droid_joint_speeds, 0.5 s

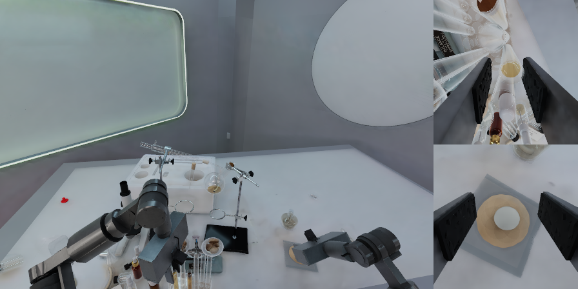R joints 132 -66 -116 -93 26 81 4, 610 -326 83, 67 7 -74, 30 -94 18, 55. L joints -131 -93 149 -103 -41 119 32, 439 140 146, -1 -7 -100, -95 32 -1, 28. Torso joints 245. Base. Camera 49 4 779, 90 2 -44, 3 -100 1

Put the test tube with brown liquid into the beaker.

[0.00, 0.00, 0.00, 0.00, 0.00, 0.00, 0.00, 0.43, 0.00, 0.00, 0.00, 0.00, 0.00, 0.00, 0.00, 0.84, 0.000, 0.000, 0.000, 0.000]
